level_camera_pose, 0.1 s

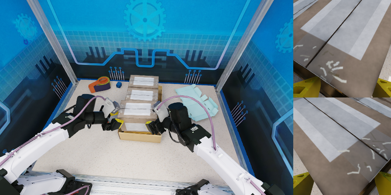R 38 594 368, -59 55 60, 71 0 71, 71. L -132 601 379, 76 54 36, 45 -3 -89, 57. Camera 818, 0 76 65, 100 0 0
R510648342441555560571500571071 L467650345576554536545497411057

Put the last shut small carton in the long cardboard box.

R506647343434550556565501576068 L472646347579548538542502409056
